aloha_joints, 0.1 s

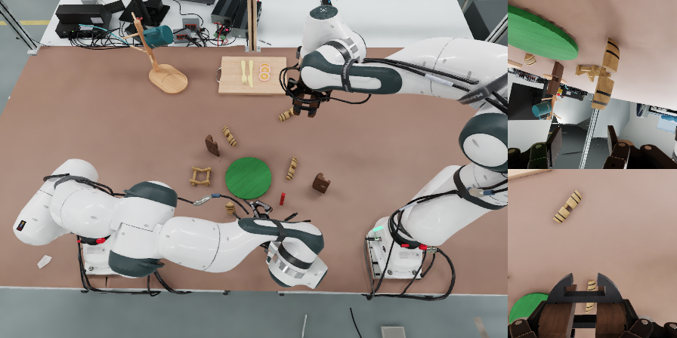R joints 48 -5 -8 -122 -1 117 53, 392 -191 285, -2 -1 -100, -20 -98 2, 83. L joints -114 58 15 -73 27 65 17, 56 35 136, 68 70 -24, -74 62 -26, 54. Camera -281 -27 1123, 44 2 -90, 2 -100 -1
[-1.994, 1.020, 0.264, -1.281, 0.471, 1.130, 0.298, 0.61, 0.839, -0.082, -0.135, -2.136, -0.012, 2.034, 0.924, 0.93]

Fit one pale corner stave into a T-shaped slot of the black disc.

[-1.955, 1.037, 0.223, -1.254, 0.439, 1.149, 0.387, 0.60, 0.825, -0.128, -0.163, -2.212, -0.024, 2.090, 0.761, 0.49]
